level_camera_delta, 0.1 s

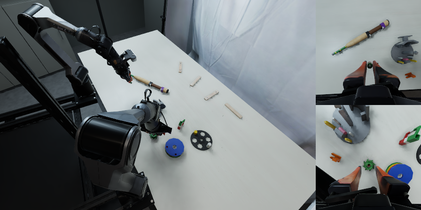R -13 631 334, 5 98 17, 96 0 -28, 36. L -147 564 612, 31 94 16, 47 -1 -88, 13. Camera 688, 1 79 61, 100 -1 0

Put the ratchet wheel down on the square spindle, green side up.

R500505500500500500500 L500500500500500500487
